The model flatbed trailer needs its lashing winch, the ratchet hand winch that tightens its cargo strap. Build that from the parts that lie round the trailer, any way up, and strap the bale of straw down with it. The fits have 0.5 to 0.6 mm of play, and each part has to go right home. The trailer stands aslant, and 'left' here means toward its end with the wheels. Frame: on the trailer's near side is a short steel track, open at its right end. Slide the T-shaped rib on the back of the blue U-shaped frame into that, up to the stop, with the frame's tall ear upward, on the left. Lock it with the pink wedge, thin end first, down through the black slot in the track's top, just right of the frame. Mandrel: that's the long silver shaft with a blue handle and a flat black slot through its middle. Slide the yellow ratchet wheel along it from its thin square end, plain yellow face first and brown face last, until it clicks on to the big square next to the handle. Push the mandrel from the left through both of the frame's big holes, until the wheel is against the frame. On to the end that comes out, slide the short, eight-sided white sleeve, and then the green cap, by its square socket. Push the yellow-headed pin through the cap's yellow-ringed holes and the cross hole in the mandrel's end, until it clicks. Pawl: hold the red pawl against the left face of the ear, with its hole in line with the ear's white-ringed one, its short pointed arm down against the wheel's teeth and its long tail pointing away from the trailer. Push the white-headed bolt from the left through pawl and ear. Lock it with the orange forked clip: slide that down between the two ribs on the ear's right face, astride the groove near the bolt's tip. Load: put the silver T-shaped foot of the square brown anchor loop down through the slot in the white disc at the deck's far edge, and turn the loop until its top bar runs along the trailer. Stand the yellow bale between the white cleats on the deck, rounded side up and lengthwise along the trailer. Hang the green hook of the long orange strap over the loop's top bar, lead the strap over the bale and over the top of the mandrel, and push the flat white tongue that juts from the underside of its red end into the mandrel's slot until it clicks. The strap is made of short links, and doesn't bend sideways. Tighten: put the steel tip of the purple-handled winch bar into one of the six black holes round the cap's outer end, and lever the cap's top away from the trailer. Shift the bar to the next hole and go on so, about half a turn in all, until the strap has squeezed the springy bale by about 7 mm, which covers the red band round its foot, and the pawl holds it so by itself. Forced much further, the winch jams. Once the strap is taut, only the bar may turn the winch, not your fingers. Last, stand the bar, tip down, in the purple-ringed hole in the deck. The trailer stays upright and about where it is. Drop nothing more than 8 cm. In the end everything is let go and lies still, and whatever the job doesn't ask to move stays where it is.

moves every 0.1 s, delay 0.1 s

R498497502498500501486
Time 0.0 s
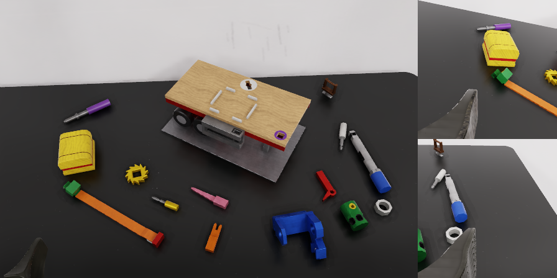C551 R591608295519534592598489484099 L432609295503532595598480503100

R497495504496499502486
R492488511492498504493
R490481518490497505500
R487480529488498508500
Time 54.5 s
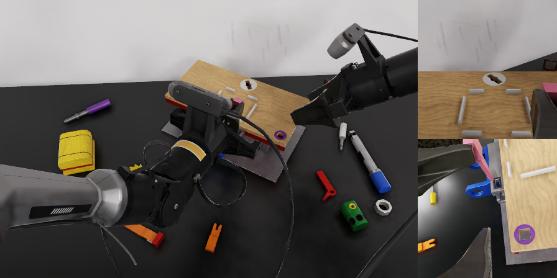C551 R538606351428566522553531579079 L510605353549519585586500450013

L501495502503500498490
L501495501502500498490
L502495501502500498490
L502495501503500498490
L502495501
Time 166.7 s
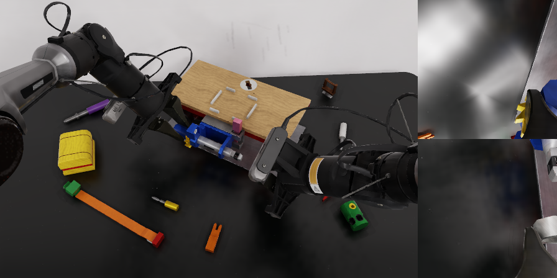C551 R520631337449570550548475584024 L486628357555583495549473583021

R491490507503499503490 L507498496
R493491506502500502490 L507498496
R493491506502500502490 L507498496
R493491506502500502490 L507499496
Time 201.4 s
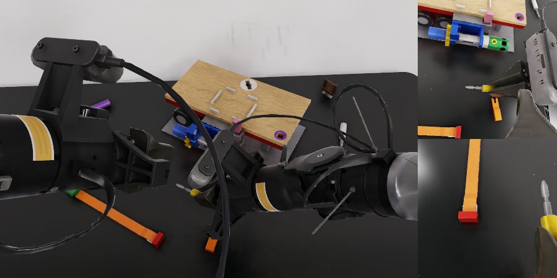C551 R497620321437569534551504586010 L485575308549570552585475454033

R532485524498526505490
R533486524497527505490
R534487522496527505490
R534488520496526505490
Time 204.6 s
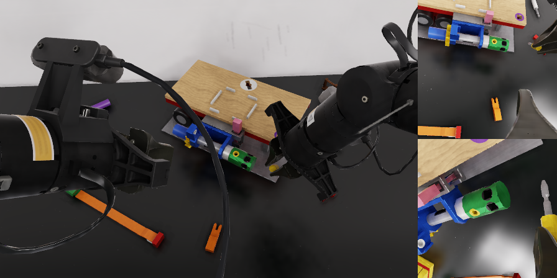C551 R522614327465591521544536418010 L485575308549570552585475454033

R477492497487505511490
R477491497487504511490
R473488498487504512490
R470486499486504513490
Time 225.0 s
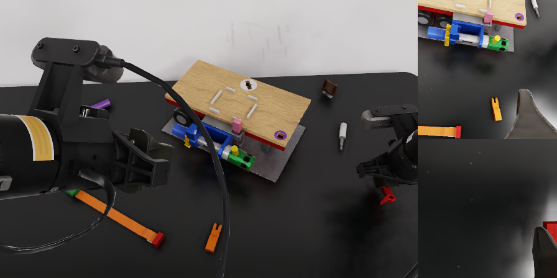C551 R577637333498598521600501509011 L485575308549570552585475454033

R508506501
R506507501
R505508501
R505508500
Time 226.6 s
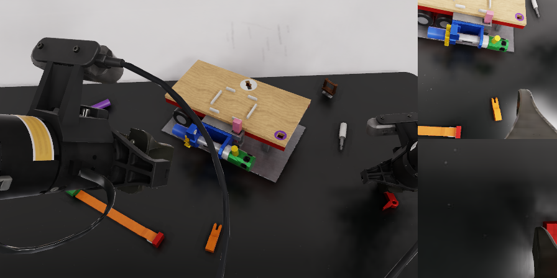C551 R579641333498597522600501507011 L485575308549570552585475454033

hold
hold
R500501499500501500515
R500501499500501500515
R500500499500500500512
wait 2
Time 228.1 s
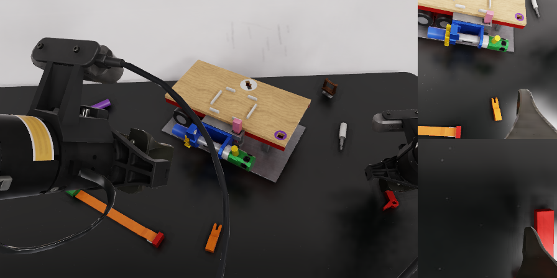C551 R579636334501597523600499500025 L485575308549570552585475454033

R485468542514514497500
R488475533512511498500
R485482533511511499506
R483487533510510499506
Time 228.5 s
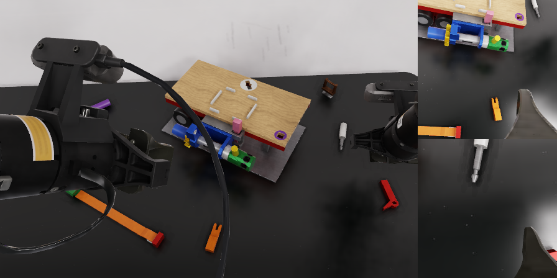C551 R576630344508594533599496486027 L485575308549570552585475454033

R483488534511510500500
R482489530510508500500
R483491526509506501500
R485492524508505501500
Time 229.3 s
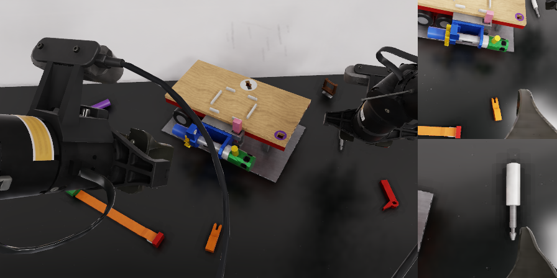C551 R569630355515590542596498471030 L485575308549570552585475454033

R489491515506501500500
R489492515506501500500
R489492514505500501500
R491491512504500501500
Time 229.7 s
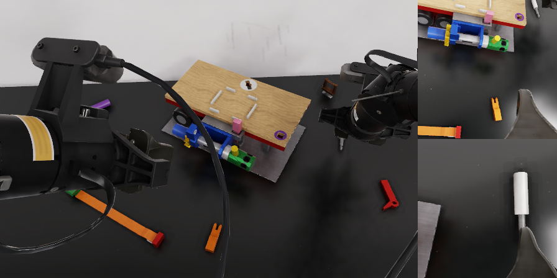C551 R567631357516589543595499468030 L485575308549570552585475454033

R492490510504499501500
R494490509504499500500
R494490508503499500500
R494490507503498500500
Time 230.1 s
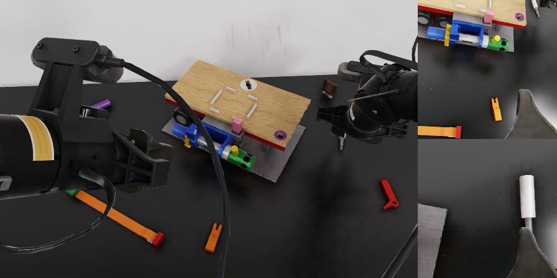C551 R567631358516588544595499467030 L485575308549570552585475454033

R495490507503498500500
R496492505
R497494504
R499495502
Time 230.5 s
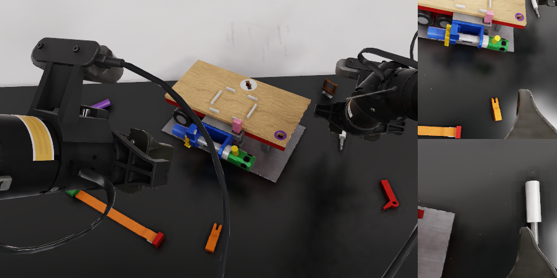C551 R565629359515588546595500468030 L485575308549570552585475454033

R500497501
R500498500
R500498500
R500498500
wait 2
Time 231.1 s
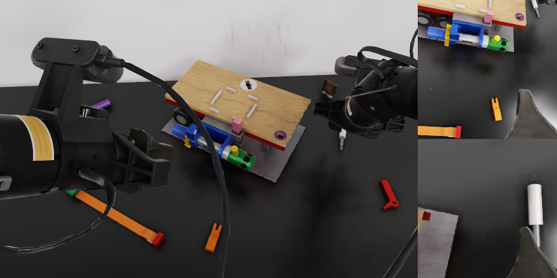C551 R565629360515587546595501469030 L485575308549570552585475454033

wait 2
R502504501
R503509503
R504517506
R505523508
R506524507
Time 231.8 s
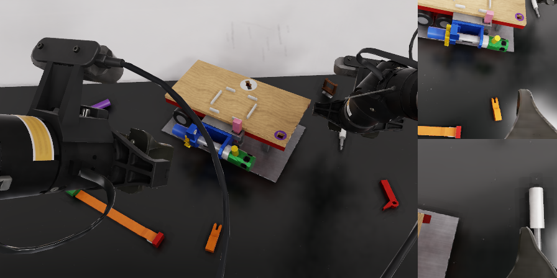C551 R566631361515587547595500470030 L485575308549570552585475454033

R505521506
R504519506
R503517505
R503515505
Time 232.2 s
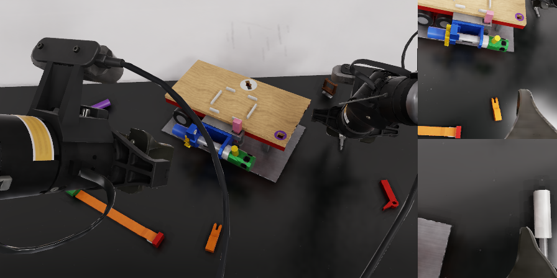C551 R566636362515587547595499470030 L485575308549570552585475454033

R503513505
R503513505
R504514505
R503512504
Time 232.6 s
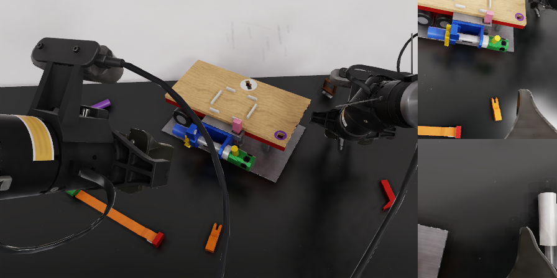C551 R567639364515587547595500470030 L485575308549570552585475454033

R503510503
R502507502
R502506501
R502505501
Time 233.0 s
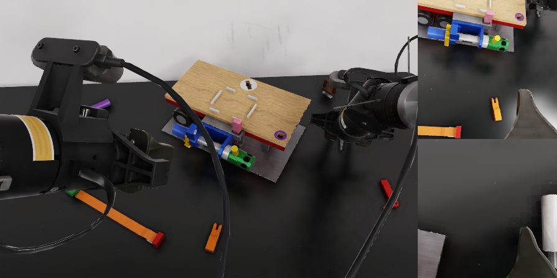C551 R567640364515587547595500470030 L485575308549570552585475454033

R503505501
R502505501
R501503500
hold
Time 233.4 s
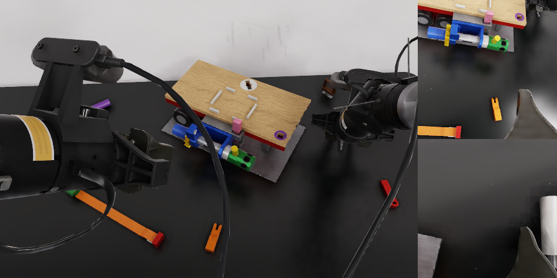C551 R567641364515587546595500469030 L485575308549570552585475454033

R500500500500501500469
R500500500500501500469
R500500500500501499483
R500500500500500499489
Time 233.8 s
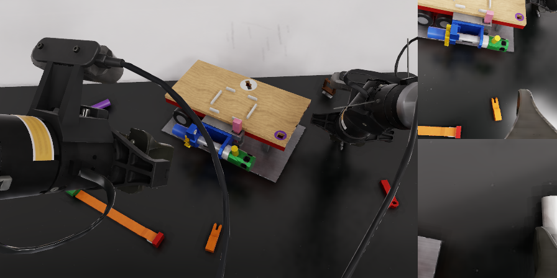C551 R567641365515587547595501468011 L485575308549570552585475454033

R500500499500500499489
R500500499499500499489
hold
hold
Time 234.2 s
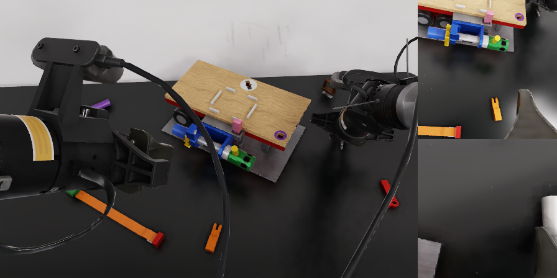C551 R567641365515587547595501468011 L485575308549570552585475454033

hold
hold
hold
hold
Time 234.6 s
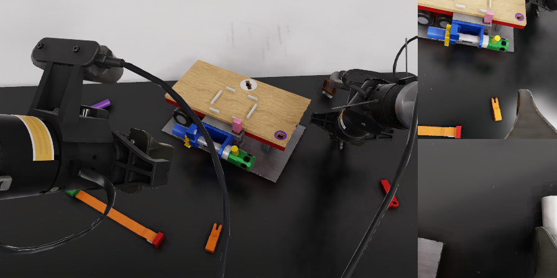C551 R567641365516587547595500468011 L485575308549570552585475454033

hold
hold
R500497500 L501500501502501501496
R500494499 L502501502504502502500
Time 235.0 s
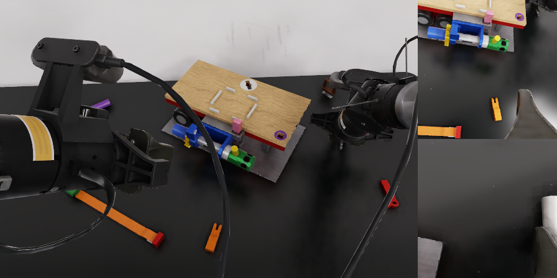C551 R567641365516587547595500468011 L485575308549570552585475454032

R500487496500499501490 L503503506508506504500
R498480493 L505505509513508506500
R495472484500495502490 L507506512517511509500
R492470474499493503490 L509506514519512510500
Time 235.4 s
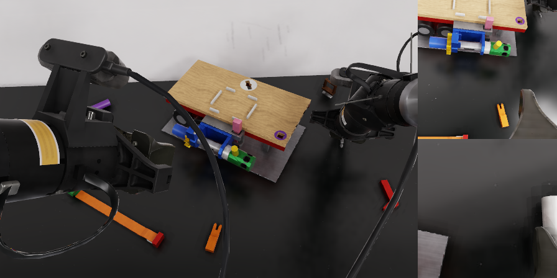C551 R566636363514587547595501470011 L486577310549567556583484446030

R489473466498489503490 L510505513519513510500
R487475462497488504490 L510504512518513509500
R488480466498489504490 L509503509514511508500
R486481466498488504490 L509503508514510507500
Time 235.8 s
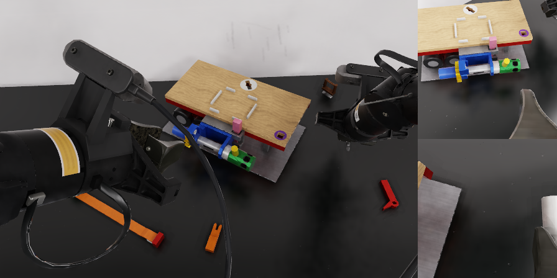C551 R563628353505589545598504481011 L489578314551561561575502434030

R484481465498487505490 L509504508513509507500
R483481465498487505490 L510504507513509507500
R481481464498486505490 L511504507514510508500
R479482463498485505490 L512504506514511508500
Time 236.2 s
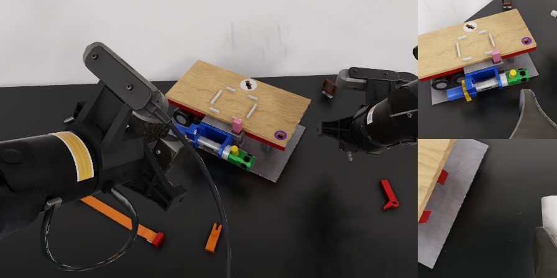C551 R558621342494590543599510494011 L491579317553556564569517429030

R480485466498486505490 L511504505513511507500
R477486467497485506490 L512504505514511508500
R475487466497484506490 L512505506515511508500
R479490472498486505490 L510504506512509507500
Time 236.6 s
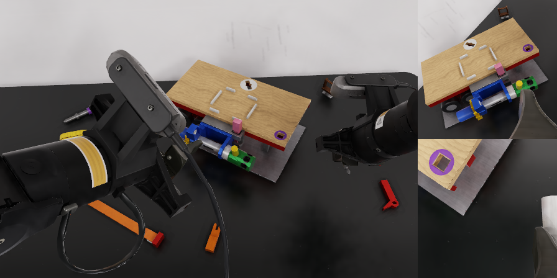C551 R550616332481591538598516511011 L494581319556551566558533426030

R475493472498485506490 L512505505513511508500
R472495472497483507490 L514506505515513509500
R478496478498487505490 L511505504511510506500
R474498479498485506490 L512506503512511507500
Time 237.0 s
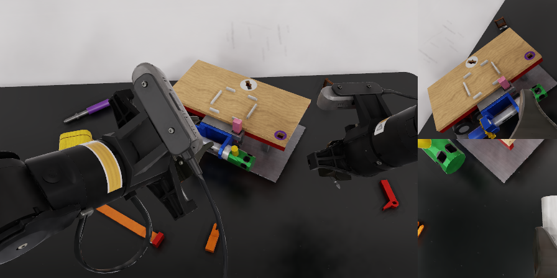C551 R541614325469590531593523527011 L498582320560546565545548425030

R469500480498483507490 L513507504514512508500
R466502480497481507490 L515510504516514509500
R466505482497482507490 L516512504517515509500
R474507487497487505490 L517513503517516510500
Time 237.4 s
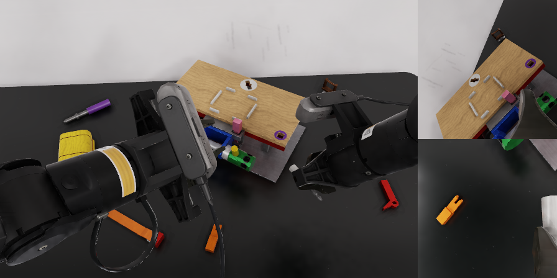C551 R531614319457588521585530544011 L502585321565542563530562428030

R480505493499491504490 L517514502517517510500
R489502498499496503490 L517515502517518509500
R495501500 L517517501517518509500
R498500501 L516519500516518508500
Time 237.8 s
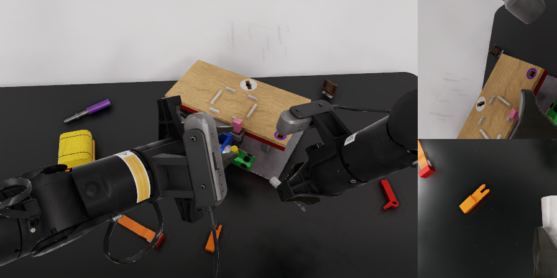C551 R526615317453586517580534550011 L507590322573537558510577437030

L516521499516519508500
L514523499515519507500
L514526497515520507500
L511528497514520505500
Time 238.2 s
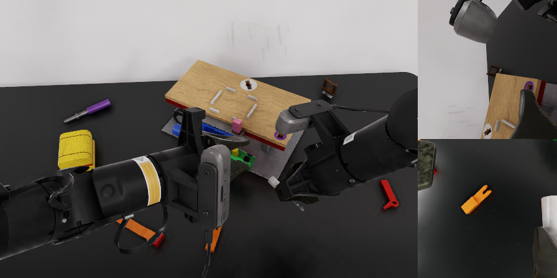C551 R526615317452586516580535550011 L512597322581535548492587451030

L509527497513519504500
L506521496510515503500
L504517496507512501500
L502515497506510500500
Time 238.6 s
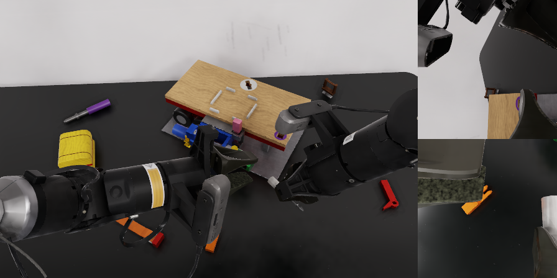C551 R526615317452586516580535550011 L514605322587533537481591464030

L501513498505509500500
L501511498504507500500
L501510498503507500500
L502506499502505500500
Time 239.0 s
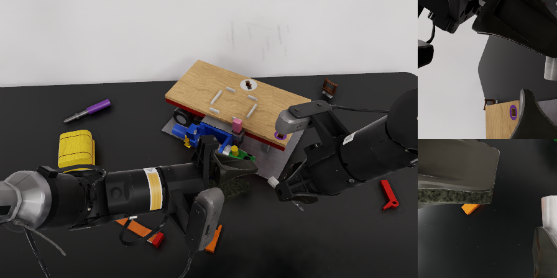C551 R526615317452586516580535550011 L514609321590532531478592469030

L501505500502504499500
L501505501503504499500
L500506501503504499500
L501504501502504499500
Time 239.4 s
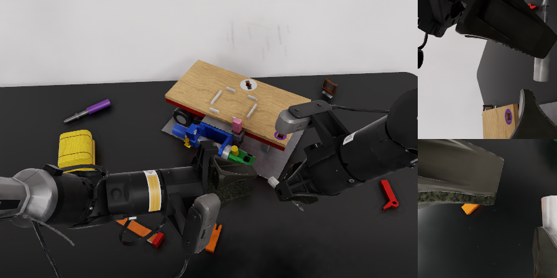C551 R526615317452586516580535550011 L514612321591531528477593472030

hold
L502499500
L501498500
L501498500
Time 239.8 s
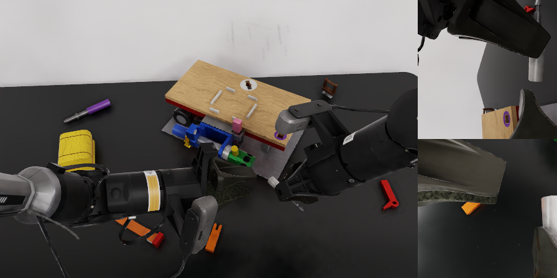C551 R526615317452586516580535550011 L514612321591530527477593473030

hold
hold
hold
hold
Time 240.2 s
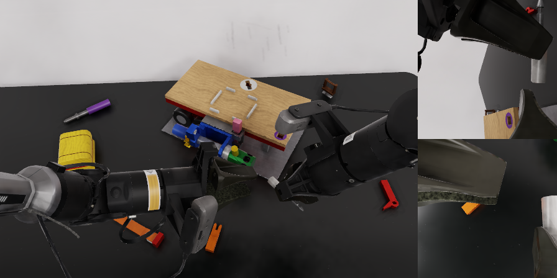C551 R526615317452586516580535550011 L514612321592530526477594474030

L503501500
L505502500499499500500
L509503502498499500500
L513504503
L516505504
L516506505
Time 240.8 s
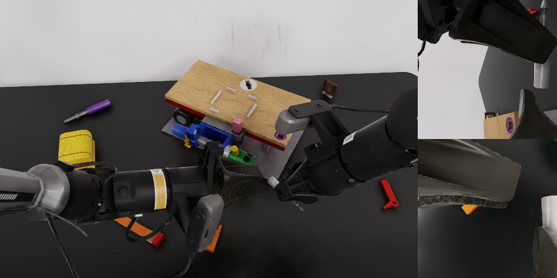C551 R526615317452586516580535550011 L518613321592530525477594473030

L513506505
L511505504
L509505503
L509504503
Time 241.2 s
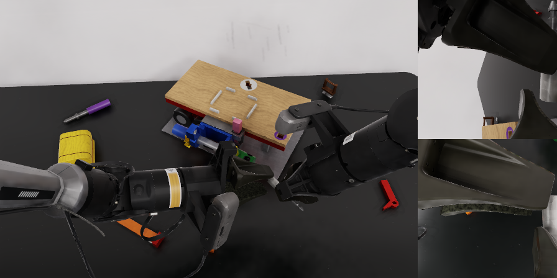C551 R526615317452586516580535550011 L521614323592530526478593472030

L509504503
L508504503
L507504503
L505503502
